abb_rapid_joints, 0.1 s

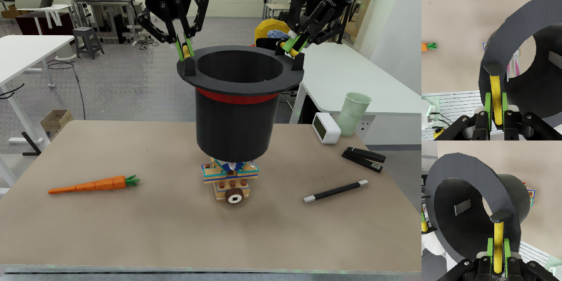R joints -1 -14 11 -102 34 89 5, 443 -170 411, -8 50 -86, 13 -85 -50, 12. L joints 1 -11 -32 -93 -17 93 -36, 407 52 412, 3 -25 -97, 14 -96 26, 12. Camera -64 7 562, 78 -1 -62, -1 -100 1
T_ROB_R: MoveAbsJ [-0.6,-13.8,11.2,-101.7,33.6,89.1,4.8], vmax, fine, tool0;
T_ROB_R: g_MoveTo 12.3;
T_ROB_L: MoveAbsJ [1.1,-11.1,-31.6,-93.3,-17.1,93.2,-36.1], vmax, fine, tool0;
T_ROB_L: g_MoveTo 12.0;

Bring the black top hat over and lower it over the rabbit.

T_ROB_R: MoveAbsJ [-0.6,-14.9,11.3,-106.9,34.4,92.5,2.4], vmax, fine, tool0;
T_ROB_R: g_MoveTo 0.0;
T_ROB_L: MoveAbsJ [1.0,-12.9,-31.6,-98.8,-17.8,97.0,-35.0], vmax, fine, tool0;
T_ROB_L: g_MoveTo 0.0;
